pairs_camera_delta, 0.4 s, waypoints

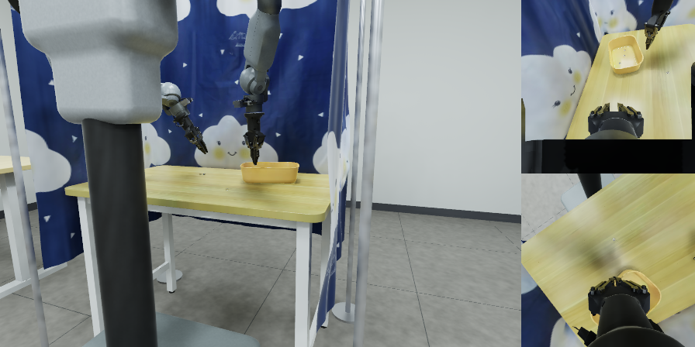R -21 -42 1181, 3 98 22, -64 -15 75, 7. L -249 -100 1370, 53 82 22, -16 35 -92, 26. Camera 265, -1 -98 -18

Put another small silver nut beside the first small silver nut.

R: position x=-66 y=+38 z=-33 rotation rx=-0.9 ry=+24.6 rz=+6.2 grip=-7 | L: position x=+0 y=+0 z=+0 grip=+1
